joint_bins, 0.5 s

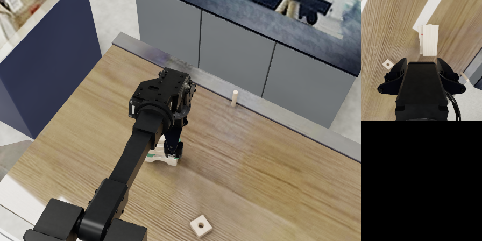R joints 10 12 7 1 70 -102, 338 62 126, 2 2 -100, 93 38 2, 56. Camera 7 -125 841, 44 24 -87, 47 -88 0

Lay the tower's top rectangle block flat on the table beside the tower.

145 135 121 128 124 141 255
